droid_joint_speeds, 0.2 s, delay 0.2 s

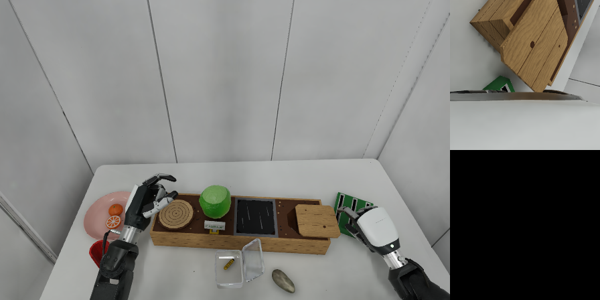R joints -16 -58 47 17 -40 -1 -50, 488 -340 95, 56 48 -68, 51 44 74, 43, tips -61 120 175, -55 185 167, -41 122 106, -58 127 97, -85 124 93. L joints -16 22 -5 -1 -29 -1 -8, 490 167 267, 11 -94 31, 93 21 29, 29, tips -5 128 185, -6 177 180, 5 124 115, 24 129 113, 45 130 116. Camera 13 36 834, 74 -1 -68, -2 -100 -1

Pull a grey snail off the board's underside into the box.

[0.07, 0.07, -0.03, 0.00, -0.01, 0.06, -0.10, 0.59, 0.000, 0.000, 0.000, 0.000, 0.000, 0.000, 0.000, 0.000, 0.000, 0.000, 0.000, 0.000, 0.000, 0.000, 0.000, 0.00, 0.00, 0.00, 0.00, 0.00, 0.00, 0.00, 0.64, 0.000, 0.000, 0.000, 0.000, 0.000, 0.000, 0.000, 0.000, 0.000, 0.000, 0.000, 0.000, 0.000, 0.000, 0.000]
